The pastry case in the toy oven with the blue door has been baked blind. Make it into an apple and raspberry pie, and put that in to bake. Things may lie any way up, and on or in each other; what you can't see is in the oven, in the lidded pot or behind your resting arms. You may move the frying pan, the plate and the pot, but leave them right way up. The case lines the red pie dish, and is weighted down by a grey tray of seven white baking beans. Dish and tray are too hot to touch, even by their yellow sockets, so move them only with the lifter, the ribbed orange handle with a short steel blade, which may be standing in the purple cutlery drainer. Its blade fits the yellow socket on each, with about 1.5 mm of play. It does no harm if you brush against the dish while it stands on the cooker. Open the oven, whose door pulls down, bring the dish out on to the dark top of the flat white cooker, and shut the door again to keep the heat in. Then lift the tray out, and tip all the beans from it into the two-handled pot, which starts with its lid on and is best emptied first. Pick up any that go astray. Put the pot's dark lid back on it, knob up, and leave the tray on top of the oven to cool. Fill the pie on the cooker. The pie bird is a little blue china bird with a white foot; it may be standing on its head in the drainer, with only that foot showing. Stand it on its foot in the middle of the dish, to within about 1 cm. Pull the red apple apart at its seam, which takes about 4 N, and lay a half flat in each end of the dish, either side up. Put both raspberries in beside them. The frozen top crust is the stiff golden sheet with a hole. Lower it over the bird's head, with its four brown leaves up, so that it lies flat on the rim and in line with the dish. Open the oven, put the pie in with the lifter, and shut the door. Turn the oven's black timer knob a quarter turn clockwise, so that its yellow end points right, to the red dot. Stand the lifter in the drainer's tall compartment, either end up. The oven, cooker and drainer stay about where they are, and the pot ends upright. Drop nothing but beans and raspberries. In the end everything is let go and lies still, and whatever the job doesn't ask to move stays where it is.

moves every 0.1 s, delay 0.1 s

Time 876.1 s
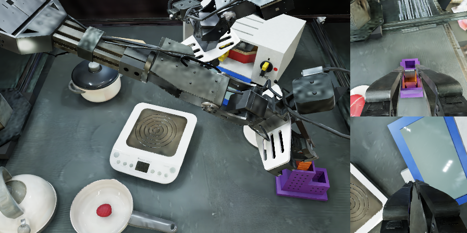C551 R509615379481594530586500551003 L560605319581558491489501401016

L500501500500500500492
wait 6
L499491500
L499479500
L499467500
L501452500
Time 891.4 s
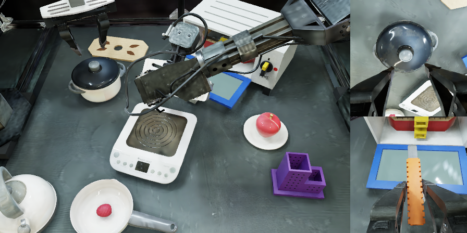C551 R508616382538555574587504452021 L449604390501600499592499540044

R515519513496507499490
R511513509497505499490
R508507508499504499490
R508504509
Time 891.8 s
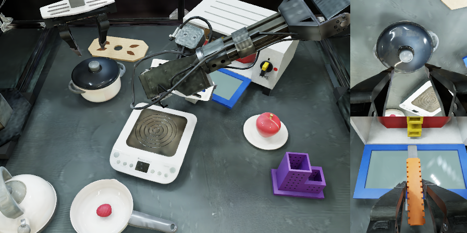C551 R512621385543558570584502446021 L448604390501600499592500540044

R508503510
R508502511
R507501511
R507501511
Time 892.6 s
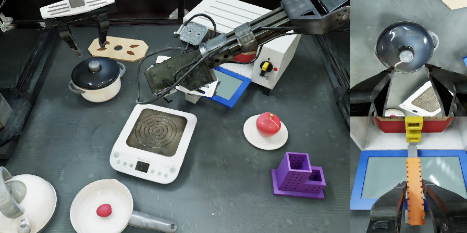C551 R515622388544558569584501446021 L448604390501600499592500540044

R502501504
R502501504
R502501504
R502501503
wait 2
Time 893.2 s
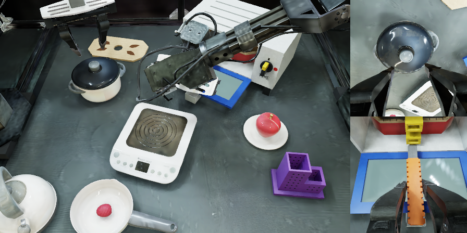C551 R515622389545557569583501445021 L448604390501600499592500540044

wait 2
R501501500 L498508500
R503502502499501498490 L496516500501499499500
R503502503 L495523500
R504503504 L495524499
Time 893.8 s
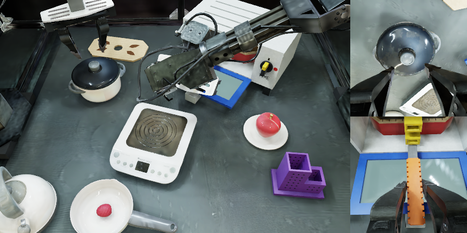C551 R515622389545557568583501444021 L448608390501600499591499540044

R503503502 L497523499
R502502500 L498521499
R502501502 L499514500
R503502503 L499507500
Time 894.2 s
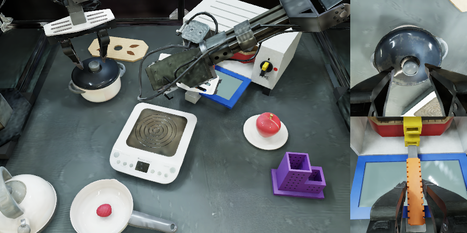C551 R516622390546557568583500444021 L447615390502600500591499540044

R503501505 L499503500
R503499505 L499502499
R504498506
R503498506
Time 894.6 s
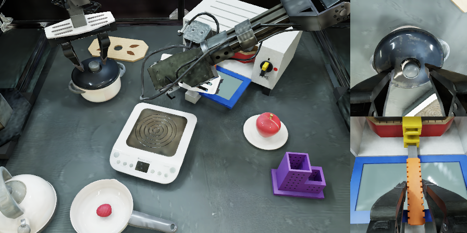C551 R517623391546557568583500444021 L447616390501600500591499541044

R504498508 L500500500500500500468
R504499507 L500500500499500500468
R503499506 L500500500499500500480
R502500503 L500500500500500501487
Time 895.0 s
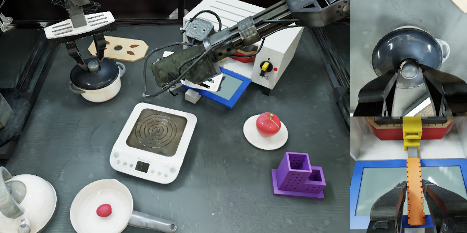C551 R519623393546557568583500444021 L447616390502600500591499541026

L500500500500500500487
L500500500500501500487
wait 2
L500489499
L501478499
L500468490500505499490
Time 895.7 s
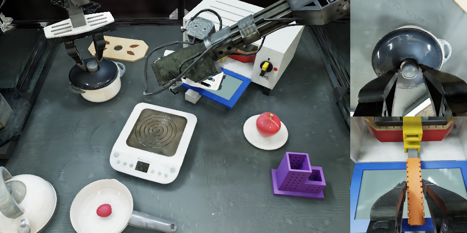C551 R519623394546557568583500444021 L446615390500600499591501541026

L501463481501510498490
L502467477501512498490
L500474471501515498490
L499480466501518498490
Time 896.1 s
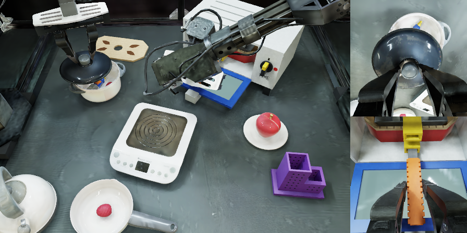C551 R519623394546557568583500444021 L445605384499600499595501532026

L499486470500515498490
L497495468500516499490
L495502464500517499490
L496503469500515499490
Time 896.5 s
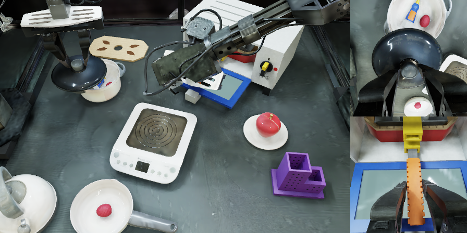C551 R519623394546557568583500444021 L444602373500600499599500513026

L496510470500515499490
L496517470500515499490
L496519469500515499490
L496522471500514499490
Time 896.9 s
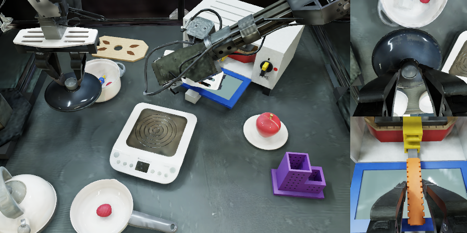C551 R519623394546557568583500444021 L443606362500600499600500495026

L497523476500511499490
L497522479500510500490
L498518483500508500490
L498515487500506500490
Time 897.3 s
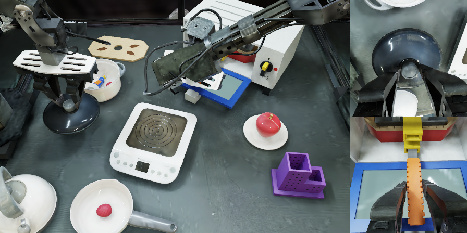C551 R519623394546557568583500444021 L441613354500600499598500482026

L498510491500504499490
L499508493500503499490
L499508494500503500490
L499508494500503500490
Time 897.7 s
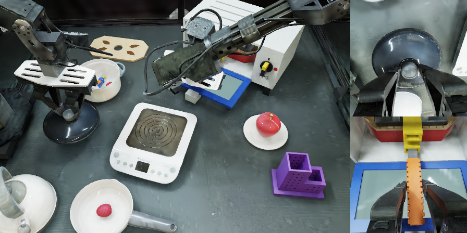C551 R519623394546557568583500444021 L441617351500600499597500477026

L499508493
L499508493500503499490
L499508493500503499490
L499506495
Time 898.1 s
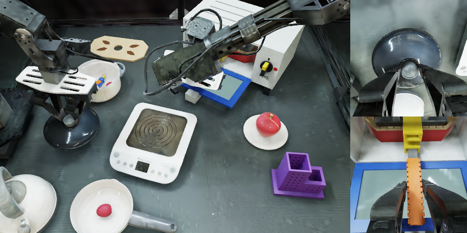C551 R519623394546557568583500444021 L441619350500600499597500474026

L499503497
L499502498
L500500498
hold
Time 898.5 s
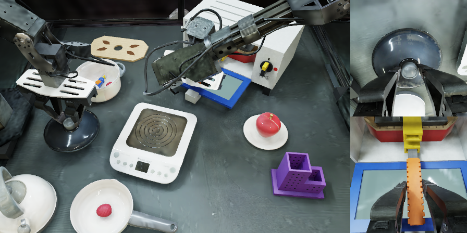C551 R519623394546557568583500444021 L441620349500600499596499473026

hold
hold
hold
hold
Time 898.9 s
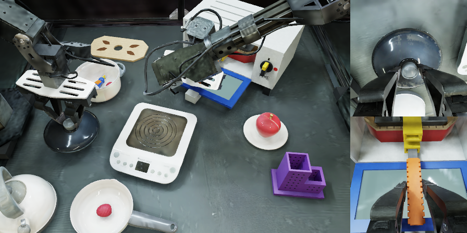C551 R519623394546557568583500444021 L441620349501600499596499473026

R502500503500500499490 L501507500499500497490
R504500506 L502513500497500493490
R505500509 L502516500497500493490
R507500512501501500490 L502516501498500495490
R507501513 L501515501
